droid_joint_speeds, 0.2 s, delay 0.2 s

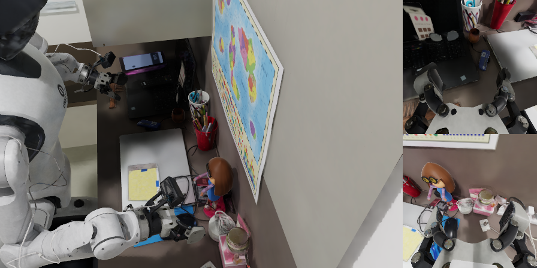R joints -86 -75 122 -126 -49 -26 61, 456 -353 245, 93 24 -29, 25 -97 -1, 120. L joints 141 -78 -120 -134 57 -28 -14, 280 332 133, 89 -26 -38, -25 -97 6, 109. Camera 368 -870 1118, 13 67 -73, 98 -18 1

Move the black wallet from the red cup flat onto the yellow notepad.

[0.00, 0.00, 0.00, 0.00, 0.00, 0.00, 0.00, 0.00, -0.58, 0.41, 0.26, -0.06, -0.48, 0.49, -0.94, 0.10]
